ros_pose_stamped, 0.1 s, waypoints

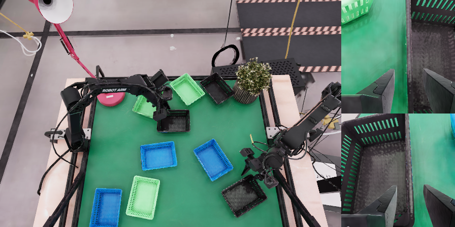R -151 -286 55, -47 55 -69, 86 46 -22, 27. L 161 44 51, -18 -52 -84, -98 -1 22, 28. Camera -265 2 1005, 40 3 -92, 0 -100 -3
right_pose: {position: {x: -0.1514, y: -0.2859, z: 0.0553}, orientation: {x: -0.508, y: -0.768, z: -0.108, w: 0.376}}
right_gripper: {position: 0.0271}
left_pose: {position: {x: 0.1614, y: 0.0442, z: 0.0513}, orientation: {x: 0.700, y: -0.655, z: 0.114, w: 0.262}}
left_gripper: {position: 0.0276}

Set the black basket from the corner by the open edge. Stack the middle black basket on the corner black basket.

right_pose: {position: {x: -0.1520, y: -0.2852, z: 0.0518}, orientation: {x: -0.508, y: -0.767, z: -0.108, w: 0.377}}
right_gripper: {position: 0.0000}
left_pose: {position: {x: 0.1606, y: 0.0440, z: 0.0479}, orientation: {x: 0.700, y: -0.653, z: 0.112, w: 0.267}}
left_gripper: {position: 0.0000}
